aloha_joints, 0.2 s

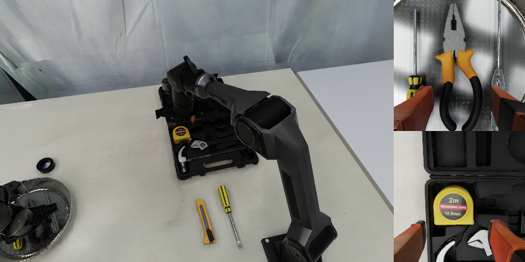R joints 25 125 -103 -4 63 27, 431 -93 96, 16 1 -99, 2 -100 -1, 62. L joints 11 90 -19 35 9 -45, 214 349 26, 26 9 -96, 33 -94 0, 59. Camera -92 -15 717, 60 -15 -78, -21 -98 2
[0.194, 1.576, -0.339, 0.617, 0.159, -0.786, 0.59, 0.444, 2.189, -1.790, -0.075, 1.105, 0.479, 0.62]

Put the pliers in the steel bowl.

[0.194, 1.555, -0.348, 0.529, 0.188, -0.693, 0.60, 0.443, 2.200, -1.789, -0.075, 1.095, 0.480, 0.63]
